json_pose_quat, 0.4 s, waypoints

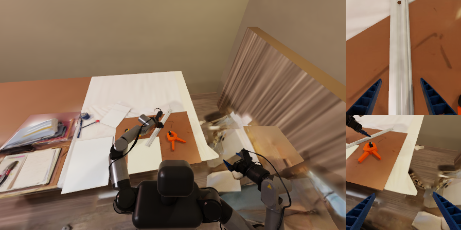R 242 -401 232, 73 33 -59, 42 -91 1, 101. L 630 89 38, 54 -26 -80, -43 -90 1, 66. Camera -93 -4 1071, 63 -2 -78, 0 -100 3
{"right": {"position": [0.242, -0.401, 0.232], "rotation": [0.093, -0.871, -0.197, -0.440], "gripper": 0.101}, "left": {"position": [0.630, 0.089, 0.038], "rotation": [0.071, 0.927, -0.208, 0.305], "gripper": 0.066}}

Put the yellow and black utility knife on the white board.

{"left": {"position": [0.610, 0.142, 0.095], "rotation": [0.186, 0.847, -0.228, 0.442], "gripper": 0.067}}
